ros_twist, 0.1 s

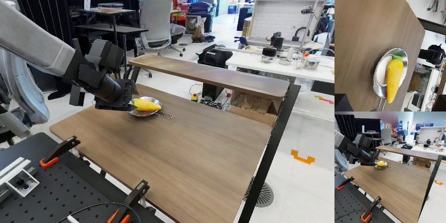R 547 91 97, 64 39 -66, 57 33 75, 39. Camera 192 -316 394, 66 52 -54, 61 -79 -1

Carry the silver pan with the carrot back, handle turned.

twist: {linear: {x: 0.000, y: 0.000, z: 0.000}, angular: {x: -0.03, y: 0.00, z: -0.01}}
gripper: {position: 0.040}
